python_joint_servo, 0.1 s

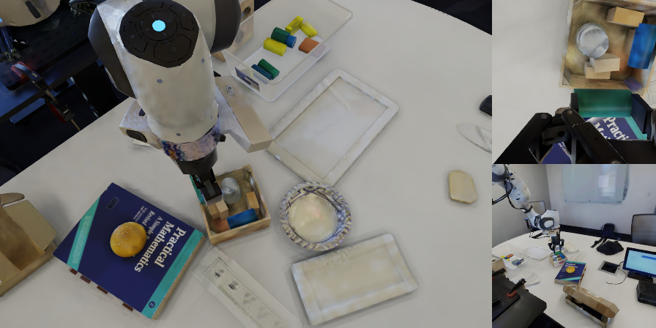R joints 13 42 -16 -111 18 150 95, 611 -32 145, 0 0 -100, 93 -37 0, 56. Camera 825 -151 684, -30 33 -89, 74 67 0
arm.servo_j([0.229, 0.724, -0.274, -1.933, 0.320, 2.617, 1.666])
arm.gripper.move(0.056)

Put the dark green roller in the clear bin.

arm.servo_j([0.234, 0.711, -0.278, -1.942, 0.315, 2.611, 1.681])
arm.gripper.move(0.016)
